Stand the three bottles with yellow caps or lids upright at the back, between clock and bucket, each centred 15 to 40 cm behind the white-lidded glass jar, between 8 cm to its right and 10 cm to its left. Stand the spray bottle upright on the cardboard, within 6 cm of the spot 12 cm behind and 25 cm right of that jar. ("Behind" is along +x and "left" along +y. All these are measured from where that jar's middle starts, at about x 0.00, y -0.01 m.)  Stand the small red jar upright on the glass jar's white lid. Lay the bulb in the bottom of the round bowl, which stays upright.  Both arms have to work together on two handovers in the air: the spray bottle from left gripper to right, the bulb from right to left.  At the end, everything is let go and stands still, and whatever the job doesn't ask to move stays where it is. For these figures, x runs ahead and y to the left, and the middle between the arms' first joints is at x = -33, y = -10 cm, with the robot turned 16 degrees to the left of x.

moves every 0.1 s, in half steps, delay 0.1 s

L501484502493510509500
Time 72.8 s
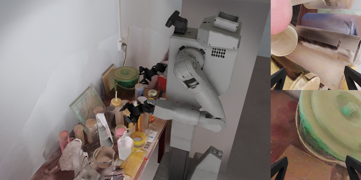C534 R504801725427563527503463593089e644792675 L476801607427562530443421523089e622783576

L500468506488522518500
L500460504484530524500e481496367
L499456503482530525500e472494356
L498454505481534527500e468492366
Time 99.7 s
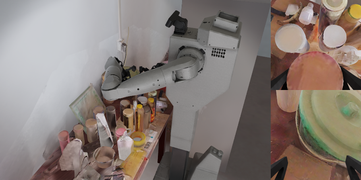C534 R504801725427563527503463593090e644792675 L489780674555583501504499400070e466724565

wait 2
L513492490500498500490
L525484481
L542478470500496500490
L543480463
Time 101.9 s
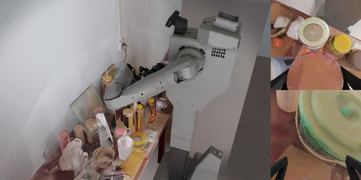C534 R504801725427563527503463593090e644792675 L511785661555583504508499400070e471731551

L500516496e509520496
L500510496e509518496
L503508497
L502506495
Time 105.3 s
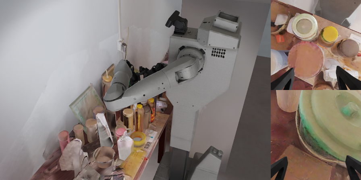C534 R504801725427563527503463593090e644792675 L506776654548587506501506400065e472726543

L488498423500510517500
L489500425500510517500
L493502428499512520500
L492504432497510519500
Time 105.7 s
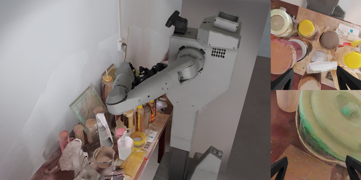C534 R504801725427563527503463593090e644792675 L504777640538593503492507401066e476721530

L496502452499508513500
L494502464498506512500
L495502465497508514500
L497502467498508512500
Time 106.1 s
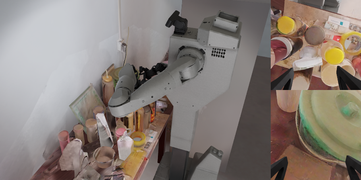C534 R504801725427563527503463593090e644792675 L503778630528596500486504401066e480719522

L498500473499506509500
L495500483499502507500
L497500486499502507500
L499500486499504507500
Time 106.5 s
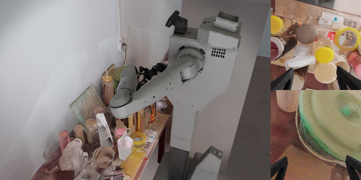C534 R504801725427563527503463593090e644792675 L503778626522597498482502402066e482717518

L500502483499504507500
L497502482499504507500
L498500484499504507500
L497500488498504505500
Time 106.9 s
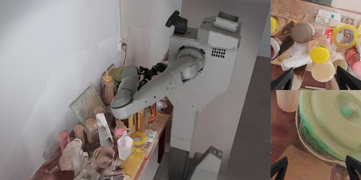C534 R504801725427563527503463593090e644792675 L503779623518598497480501402066e483717517

L500500494
hold
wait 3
L500514494
L501532491
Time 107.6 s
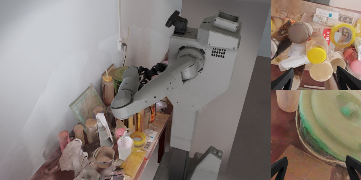C534 R504801725427563527503463593090e644792675 L502780622516599496478500402066e484717516

L505550491
L508560493
L505554496e516540498
L506546498e516540498
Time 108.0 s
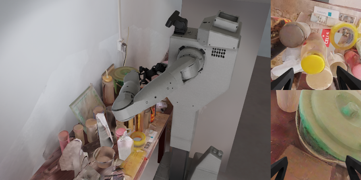C534 R504801725427563527503463593090e644792675 L503788620516599496479499402066e485720515

L508540499
L510534498
L505516502499500498460
L500504504500500500460
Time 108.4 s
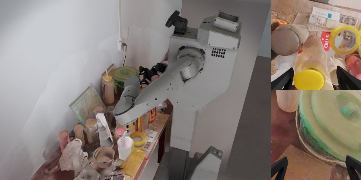C534 R504801725427563527503463593090e644792675 L504795619517598495479499402059e487725515

L497502503500500500475
L496502500500498500485
L497500499500498500485
L497502499500500500485
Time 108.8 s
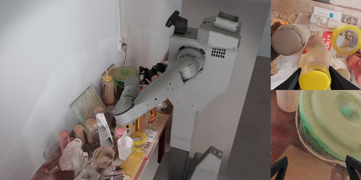C534 R504801725427563527503463593090e644792675 L504795620517598496479500402042e487725515

L501486493
L502472484
L503450480
L504432483e512476476
L503422490e506472483
L504420494
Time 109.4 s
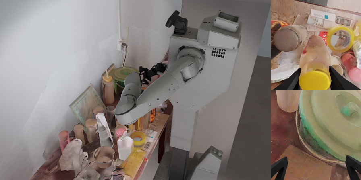C534 R504801725427563527503463593090e644792675 L504786617516599495479499402042e489721511

L505418491
L501416493
L501416493
L504418490
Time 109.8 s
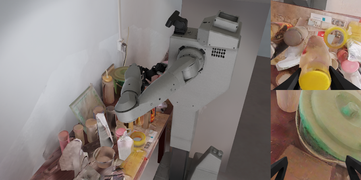C534 R504801725427563527503463593090e644792675 L505770615517598495478499402042e488715509

L503418492
L500418494e495448493
L493424505e486450503
L486422512e480452514
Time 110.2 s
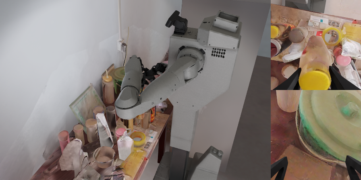C534 R504801725427563527503463593090e644792675 L506755614518598495478499402042e487708509

L479432523
L474450532
L487476522
L501492508e492484507
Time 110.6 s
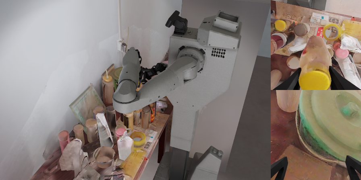C534 R504801725427563527503463593090e644792675 L502745617516599496479499402042e484702511

L503496501e499486498
L499492498
L500492500
L502496499
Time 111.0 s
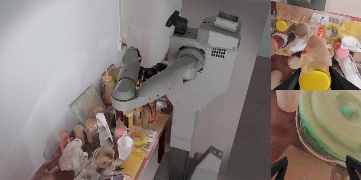C534 R504801725427563527503463593090e644792675 L502745618516599495478499402042e483701513

hold
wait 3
L493490514
L485480527
L471472546
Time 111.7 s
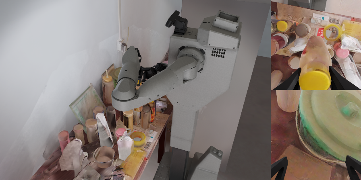C534 R504801725427563527503463593090e644792675 L502744618517598496479499402042e482700514

L464472560e458460558
L461478563e458452562
L457476565e461452563
L451476571
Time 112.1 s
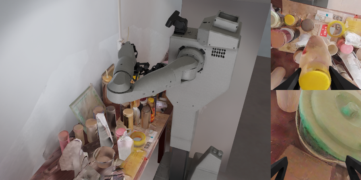C534 R504801725427563527503463593090e644792675 L494740629518598495480498402042e475695524

L457482569
L463492564
L465496564e473468562
L466500565e476464564
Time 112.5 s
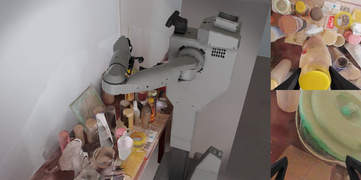C534 R504801725427563527503463593090e644792675 L486738642517598496480499402042e469690536

L462494567
L464492571
L467502569
L473512567
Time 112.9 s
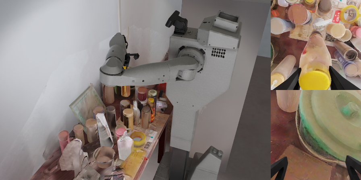C534 R504801725427563527503463593090e644792675 L480737653517599496480499402042e465687547

L474518569
L477524567
L480528568e487500570
L487534565e489504569
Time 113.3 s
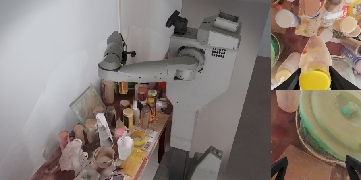C534 R504801725427563527503463593090e644792675 L475742667517598496480499402042e462688560

L489534565
L495538562
L499548561
L506554553
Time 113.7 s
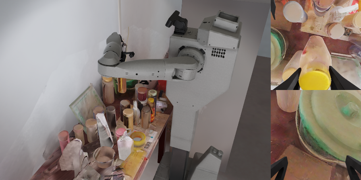C534 R504801725427563527503463593090e644792675 L473749678517599496480499402042e460691572

L509556550500504500490
L510558546e500550549
L507558545e502556549
L510564541
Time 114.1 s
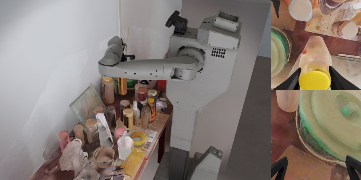C534 R504801725427563527503463593090e644792675 L474759687516599496478500402042e460697581

L512570536
L510566535
L506564532e510560535
L504566526e514568529
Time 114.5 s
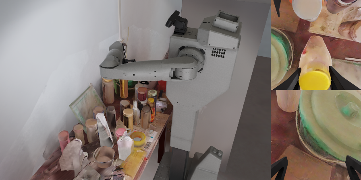C534 R504801725427563527503463593090e644792675 L475771693517599496478500402042e461705587

L508574520
L508550510
L506540509
L500532515e512544513
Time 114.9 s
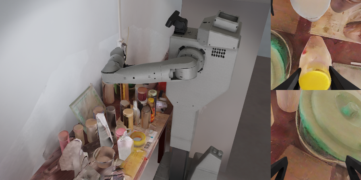C534 R504801725427563527503463593090e644792675 L476783695517598495478499402042e463715590

L499534513e513548512
L509540505
L509538501
L504526505
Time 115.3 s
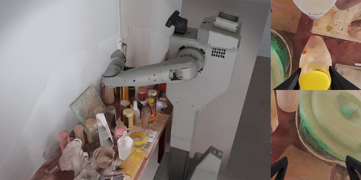C534 R504801725427563527503463593090e644792675 L476790696517598495478499402042e465721591

L499514509e509526507
L500510506e509526505
L503514503
L504518500
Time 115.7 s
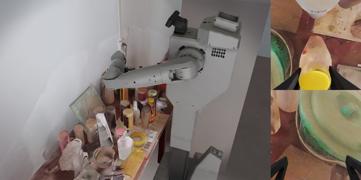C534 R504801725427563527503463593090e644792675 L476793697517599496478500402042e466725591

L501516504
L502512506
L502508506
L501504504e504512505
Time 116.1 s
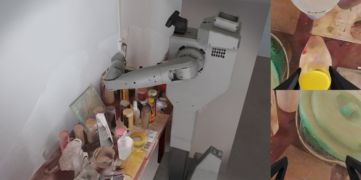C534 R504801725427563527503463593090e644792675 L476795697517598495478499402042e466727591

Le504512505
L501502504
hold
hold
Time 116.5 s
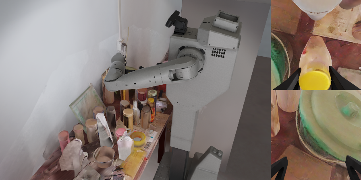C534 R504801725427563527503463593089e644792675 L476795697517598496478500402042e467728591

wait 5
L498500501500502500524
L498500501500502500524
L500500500498500501518
hold
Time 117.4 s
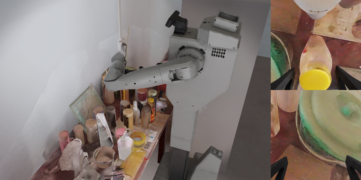C534 R504801725427563527503463593089e644792675 L476795697517599496477500403063e467728592

hold
hold
hold
L509488496
L519474494
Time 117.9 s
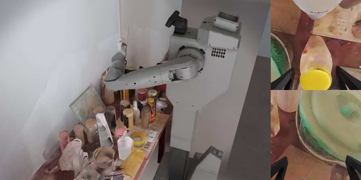C534 R504801725427563527503463593089e644792675 L477795698516599495477499403064e467727592

L530458484503494497500
L540448475505488491500
L537442453510478487500
L537442438510470483500
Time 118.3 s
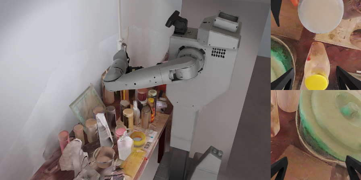C534 R504801725427563527503463593089e644792675 L485785694521598500484504401064e466726585

L536446434512468482500
L534456435510470483500e502492402
L536466438508470482500e507494405
L536468438508470482500
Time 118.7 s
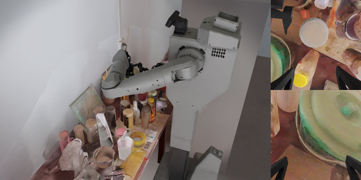C534 R504801725427563527503463593089e644792675 L492775685530594513505512401064e466725569

L531472438509468484500
L533480431508468482500
L531490427508466482500
L530496425508466482500
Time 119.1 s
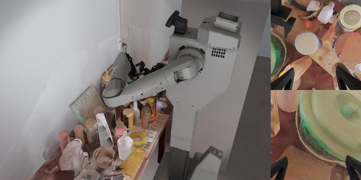C534 R504801725427563527503463593089e644792675 L498769674537589528528518406064e469726551

L532502423505466481500
L530506423505464481500
L530512423505464481500
L532516423504464479500
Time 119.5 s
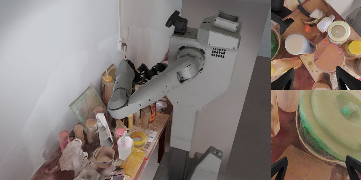C534 R504801725427563527503463593089e644792675 L505768660539581544555518419064e481729527

L535522426503464480500
L536526428503462480500
L542534432500464478500
L540536439499468481500
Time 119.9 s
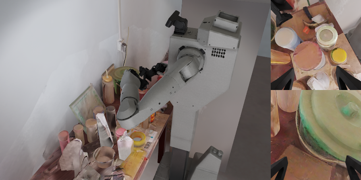C534 R504801725427563527503463593089e644792675 L511772648536574557576512436064e493728509

L529526458499480487500
L527522470498484490500
L524520480499484492500e534500471
L526520479500486489500
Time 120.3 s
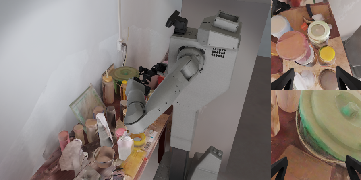C534 R504801725427563527503463593089e644792675 L514776642532571563585507448064e502725500

L526520479498490490500
L513514484498494494500
L512508491500494496500
L512508491500494496500
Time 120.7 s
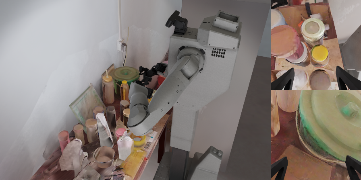C534 R504801725427563527503463593089e644792675 L517779639532570564588503453064e506725497

L514510488498494494500
L513510490499494496500
L516510491500494496500
L514508492500496496500
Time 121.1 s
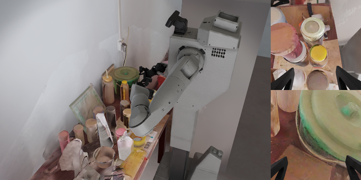C534 R504801725427563527503463593089e644792675 L519781638530569565590502457064e507725496

L508504493
L503500497
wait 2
L504500499
hold
L507514508
L511528517
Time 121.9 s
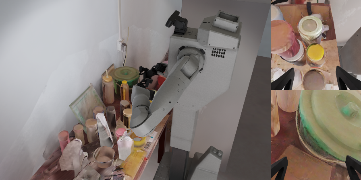C534 R504801725427563527503463593089e644792675 L520782637530569566591500458064e508725495

L517546526
L519554536
L517556536
L517554536
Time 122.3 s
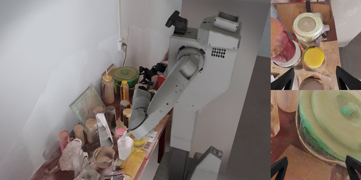C534 R504801725427563527503463593089e644792675 L523790642531569566591500458064e507732499

L513546533
L513540527
L510530520
L507524517
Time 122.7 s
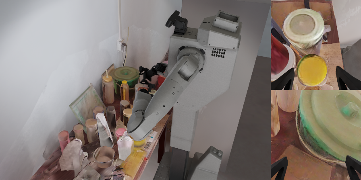C534 R504801725427563527503463593089e644792675 L526798648531569566591499458064e505740505

L502514510498500501464
L500506504498500501464
L498502501500500500478
L498502501500500500485
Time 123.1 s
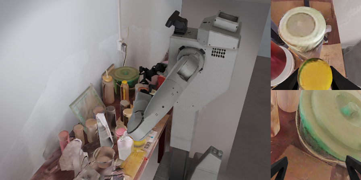C534 R504801725427563527503463593089e644792675 L526800649531569566591499458044e505742507

L498502501500500500485
L498504501498500501485
L507492497
L517478493
L525456488
L531436492
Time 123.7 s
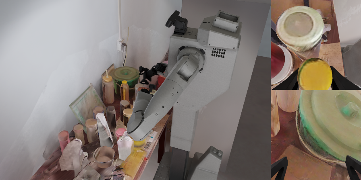C534 R504801725427563527503463593089e644792675 L529798648530570564591499458044e505742506

L527416491e508480482
L519406494e504478483
L519400494
L523400493
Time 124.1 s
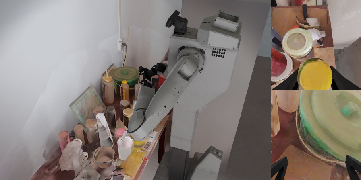C534 R504801725427563527503463593089e644792675 L532782646530570565591499459044e506737503

L513396495
L500396496
L487406490
L480412487
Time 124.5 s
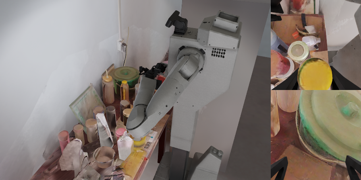C534 R504801725427563527503463593089e644792675 L533765645531570565591498458044e504732502

L471428486503498503490
L466440486
L469454487
L470460488
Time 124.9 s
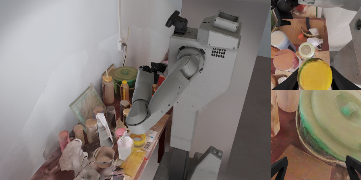C534 R504801725427563527503463593089e644792675 L528752642530569565591499459044e503724499

L479476496e499470492
L491488499e497482497
L500492500
L501492502
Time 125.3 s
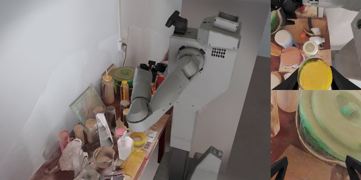C534 R504801725427563527503463593089e644792675 L524749641529570565592499460044e503719497

L503492503
L505492502
L503494501
L503496501
hold
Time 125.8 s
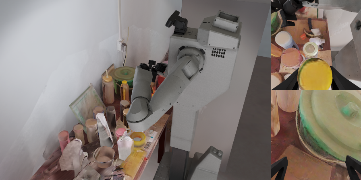C534 R504801725427563527503463593089e644792675 L524748641530569566591500459044e503718497

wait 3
L485488495
L470478488
L447472485
L429472483
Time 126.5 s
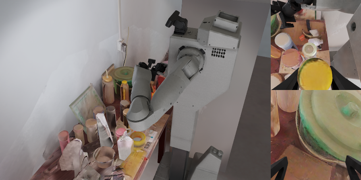C534 R504801725427563527503463593089e644792675 L522745640532569565590499457044e503716496

L425474489
L427476495498496501490
L427480506
L427482512
